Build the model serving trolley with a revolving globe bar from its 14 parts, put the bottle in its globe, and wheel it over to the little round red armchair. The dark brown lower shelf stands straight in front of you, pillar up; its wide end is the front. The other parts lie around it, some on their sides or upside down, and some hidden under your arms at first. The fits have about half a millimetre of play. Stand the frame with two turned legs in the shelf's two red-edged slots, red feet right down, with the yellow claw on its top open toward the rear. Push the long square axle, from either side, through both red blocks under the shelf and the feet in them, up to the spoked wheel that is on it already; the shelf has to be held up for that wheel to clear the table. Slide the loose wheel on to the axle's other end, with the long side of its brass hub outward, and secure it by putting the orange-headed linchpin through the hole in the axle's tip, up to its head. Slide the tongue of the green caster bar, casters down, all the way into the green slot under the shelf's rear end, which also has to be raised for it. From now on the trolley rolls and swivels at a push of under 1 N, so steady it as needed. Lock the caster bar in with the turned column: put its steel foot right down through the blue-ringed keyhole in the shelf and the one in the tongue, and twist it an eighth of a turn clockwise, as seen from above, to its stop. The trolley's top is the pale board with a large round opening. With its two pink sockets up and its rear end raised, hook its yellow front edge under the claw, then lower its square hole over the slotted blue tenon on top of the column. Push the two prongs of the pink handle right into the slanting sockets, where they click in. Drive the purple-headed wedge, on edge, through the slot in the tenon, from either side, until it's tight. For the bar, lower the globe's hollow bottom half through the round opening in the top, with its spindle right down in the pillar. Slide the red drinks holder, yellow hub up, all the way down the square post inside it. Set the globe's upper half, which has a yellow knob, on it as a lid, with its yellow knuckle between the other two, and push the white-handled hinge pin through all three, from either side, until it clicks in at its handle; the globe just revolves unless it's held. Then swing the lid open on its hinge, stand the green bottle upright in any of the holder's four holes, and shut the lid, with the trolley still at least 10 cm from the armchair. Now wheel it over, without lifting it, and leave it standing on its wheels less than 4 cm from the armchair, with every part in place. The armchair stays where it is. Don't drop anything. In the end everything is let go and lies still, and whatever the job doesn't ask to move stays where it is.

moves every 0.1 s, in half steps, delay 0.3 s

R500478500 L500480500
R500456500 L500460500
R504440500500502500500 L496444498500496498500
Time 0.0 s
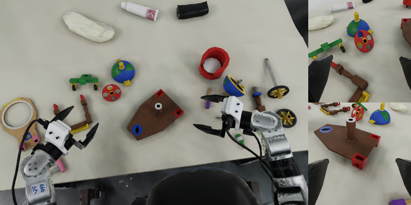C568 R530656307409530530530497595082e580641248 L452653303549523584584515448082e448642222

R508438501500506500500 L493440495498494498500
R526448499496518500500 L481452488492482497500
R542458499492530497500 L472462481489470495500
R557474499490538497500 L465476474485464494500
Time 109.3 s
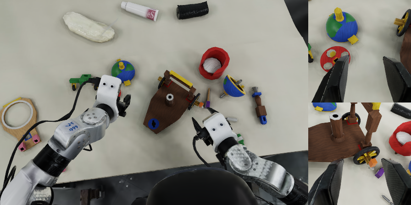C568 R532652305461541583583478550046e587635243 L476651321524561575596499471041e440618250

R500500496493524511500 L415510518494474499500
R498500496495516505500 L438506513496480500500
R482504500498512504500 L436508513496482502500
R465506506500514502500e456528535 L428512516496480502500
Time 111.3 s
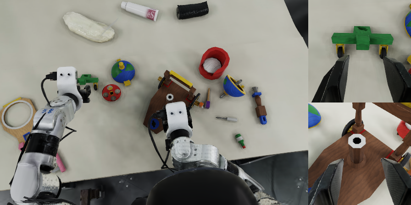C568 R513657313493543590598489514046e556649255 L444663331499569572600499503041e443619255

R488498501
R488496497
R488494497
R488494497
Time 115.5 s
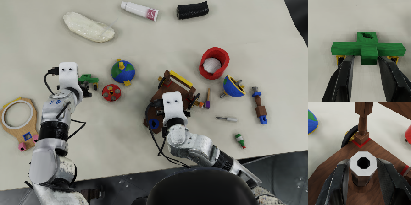C568 R511661322492541591599490514031e554648259 L442667336498571571600500503030e450619263

R500498500500502500470 L500500500500500500471
R500500500500502500482 L500500500500500500484
R500500500500500500482 L500500500500500500484
R500500500500500500481 L500500500500500500484
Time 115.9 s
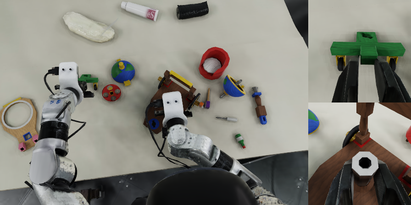C568 R511661322491541591598490514020e554648259 L442667336498571571600500503018e450619262

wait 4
R500484500 L500478498502502498490
R500470500 L498456496504502496490
R500474504487500509490 L502448480517510494490
R495484509476500519490 L506452466529516489490
R495492507480500516490 L520458452537524492490
R498496504491500507490 L540452454541530495490
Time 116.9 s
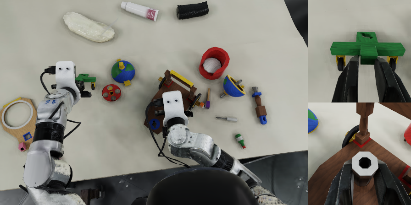C568 R511659322492544590598490514020e554647260 L440663335498570571600501502018e447618259

R500496502 L556456454538534498490
R496494504 L564460453534534498490
R496494504 L550466470527526497490
R498492504 L548472469522524499490
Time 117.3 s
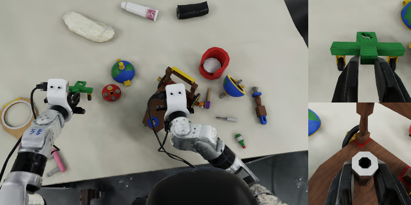C568 R511659323489552585599498514020e552647262 L441661324509559581599500489018e438617245

R498492502 L551482462522524499490
R498494502 L549488455520524500490
R498496500 L555486456521524496490
R498496500 L556490452519524494490
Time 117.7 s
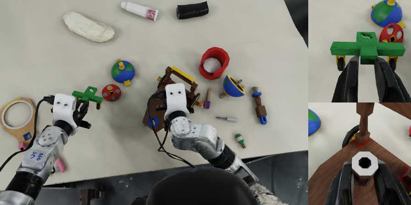C568 R511658323489552585599498514020e552646262 L450658315523548585596501473018e435615236

L559496446517524494490
L557500442517522492490
L557502440517522490490e502520468
L555504440517520490490e504526466
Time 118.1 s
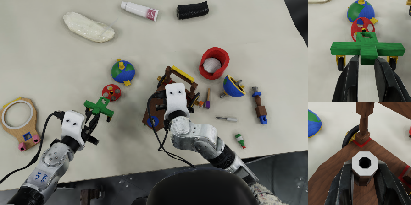C568 R511658323489552585599498514020e552646262 L459659306536539585592502460018e434615230

L557502444519518488490
L554500448521516488490
L548506449517512490490
L528510463509508495490
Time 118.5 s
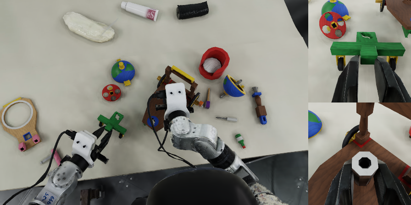C568 R511658323489551585599498514020e552646262 L469661295548530582586500449018e435618225

L526510469507506495490
L526512471505504495490
L528514469503504494490
L523512474502504496490
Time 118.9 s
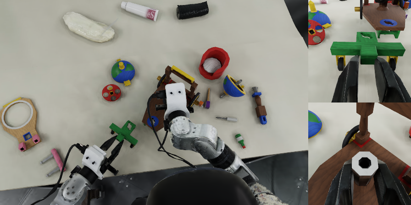C568 R511658323489551585599498514020e552646262 L477662289556519581582501443018e437624222

L520510484
L517510490
L515508494498502498490
L517508496
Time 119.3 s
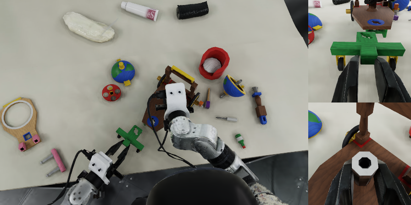C568 R511658323488551585599498514020e552646262 L481663286558515580581501441018e438627220

L517508496
L515510496
L511506493
L507504493
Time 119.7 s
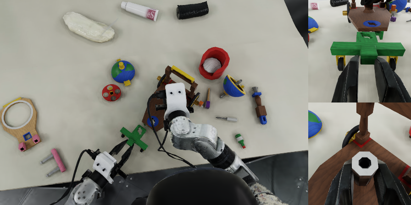C568 R511658323488551585599498514020e552646262 L484664286559513579580502440018e439629221

L505502491
L503502490
L503502490
L503502490
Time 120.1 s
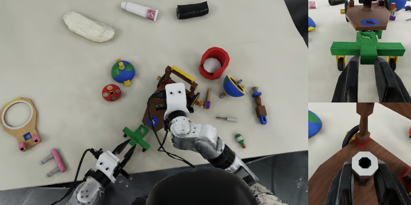C568 R511658323488551585599498514020e552646262 L485664287559514579580502440018e439630221

L501502494
L500502496
hold
hold
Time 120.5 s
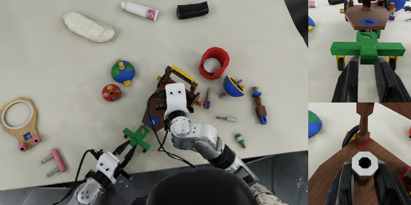C568 R511658323488551585599498514020e552646262 L486664286559514579580501440018e439630221

hold
hold
L506500499500500498490
L510502497500500496490
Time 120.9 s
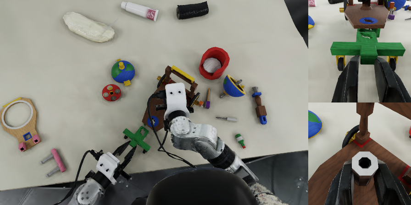C568 R511658323488551585599498514020e552646262 L485665286559514579580501440018e439630220

L511502495
L508502499
L504502504
L505502507
L505500507
